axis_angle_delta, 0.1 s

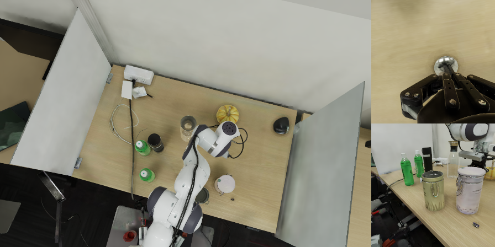R 656 -199 30, 1 5 -100, 24 97 5, 5. Camera 318 -93 1571, 25 6 -97, 21 -98 0

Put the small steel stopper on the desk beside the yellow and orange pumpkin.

position: 0.0 0.1 -0.2; rotation: 0.52 -0.65 -0.56 2.5; gripper: 0.0
